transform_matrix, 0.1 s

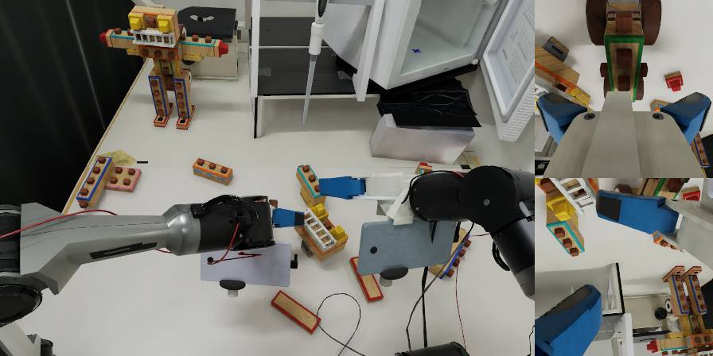R 271 -183 222, 60 29 -74, -24 95 18, 69. L 296 -38 88, 52 -7 -85, 9 100 -3, 29. Camera -136 -16 705, 66 -5 -75, -3 -100 5
right matrix: -0.761 -0.240 0.603 0.271 -0.066 0.953 0.295 -0.183 -0.646 0.184 -0.741 0.222; gripper: 0.069
left matrix: -0.850 0.087 0.519 0.296 0.058 0.996 -0.071 -0.038 -0.523 -0.030 -0.852 0.088; gripper: 0.029

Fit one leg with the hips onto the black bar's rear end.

right matrix: -0.767 -0.233 0.598 0.271 -0.066 0.956 0.287 -0.184 -0.639 0.180 -0.748 0.219; gripper: 0.068
left matrix: -0.850 0.087 0.519 0.296 0.059 0.996 -0.071 -0.038 -0.523 -0.030 -0.852 0.087; gripper: 0.000
